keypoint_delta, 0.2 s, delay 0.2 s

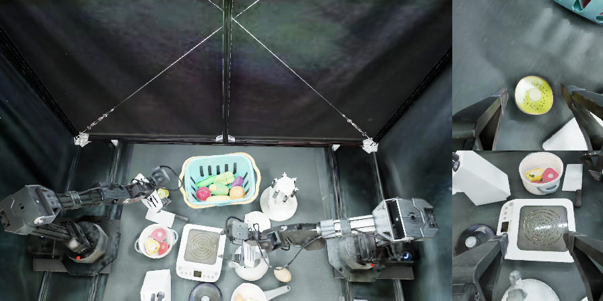R -2 1062 200, -83 56 0, 6 8 99, 62. L -226 1201 416, 43 84 33, 60 0 -80, 62. Camera 1227, 1 89 45, 100 -1 0

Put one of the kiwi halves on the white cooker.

R500500500500499500500500500 L501501499499500498501500499
